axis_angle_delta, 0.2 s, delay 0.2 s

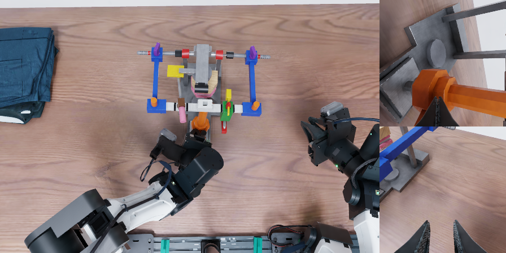R 275 -223 190, 79 39 -48, 44 -90 0, 20. L 290 39 85, 87 -11 -49, 43 -33 84, 0. Camera 22 55 891, 33 0 -94, -1 -100 0

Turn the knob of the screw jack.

right position: 0.0 0.0 0.0
left position: 0.4 1.3 0.2; rotation: 0.01 0.03 -1.00 1.0
